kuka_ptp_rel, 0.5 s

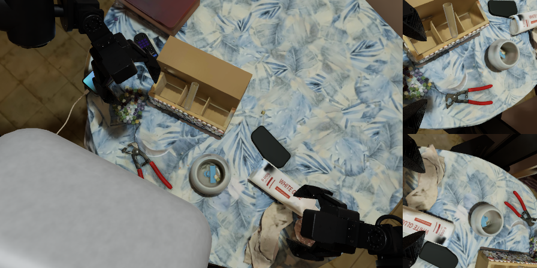R joints -27 -76 46 -124 -4 7 74, 279 -225 183, -21 36 -91, 87 50 0, 92. L joints 25 85 1 -136 11 23 -59, 256 233 180, -11 -41 -91, -97 26 0, 92. Camera 187 -37 917, 13 12 -98, 67 -74 0

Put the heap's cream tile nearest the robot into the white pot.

R: GRIP(91.9)
L: PTP_REL {A1 4.59, A2 -1.96, A3 5.33, A4 0.43, A5 -1.67, A6 -0.71, A7 -2.20}
